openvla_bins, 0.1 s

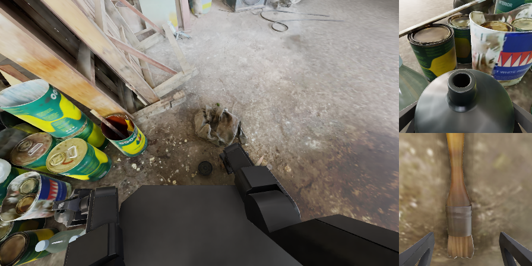R 158 187 776, -1 51 86, 35 81 -48, 69. L -524 311 544, -91 36 18, -23 -84 49, 82. Base. Camera 785, 0 -50 -86

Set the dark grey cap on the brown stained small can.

130 127 129 128 129 127 179 128 128 128 128 128 128 105 128 128 128
